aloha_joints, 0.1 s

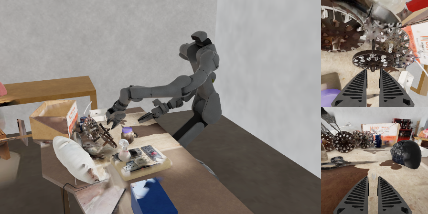R joints -125 4 -10 -122 -8 0 -8, 242 -165 26, 93 -2 -37, -3 -100 0, 26. L joints 8 37 69 -65 -159 35 49, 508 36 112, 25 -53 -81, 43 -69 59, 35. Base. Camera 824 1754 868, -34 -88 -34, -93 36 0
[0.134, 0.644, 1.200, -1.143, -2.768, 0.612, 0.862, 0.29, -2.177, 0.067, -0.174, -2.124, -0.135, 0.005, -0.136, 0.21, 0.000, 0.000, 0.000]

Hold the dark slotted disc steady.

[0.134, 0.610, 1.210, -1.099, -2.750, 0.618, 0.839, 0.30, -2.151, 0.070, -0.174, -2.105, -0.134, -0.001, -0.136, 0.21, 0.000, 0.000, 0.000]
